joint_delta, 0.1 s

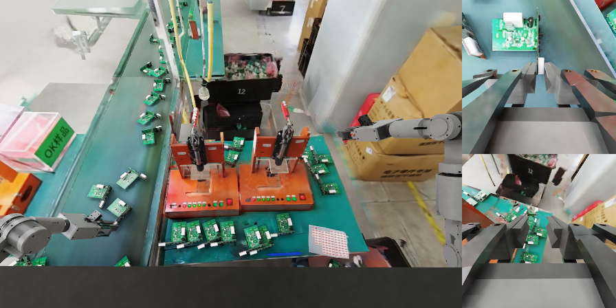R joints 107 -74 -67 -107 23 88 -17, 660 -429 262, 64 10 -76, 31 -94 14, 29. L joints 109 84 -84 -106 -14 62 7, 378 467 35, 30 -18 -94, -52 -86 0, 12. Torso joints 117. Base. Camera 106 0 885, 59 1 -81, 0 -100 -1

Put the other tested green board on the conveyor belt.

R500500500500500500500502 L500498500487499510500519 B500500500
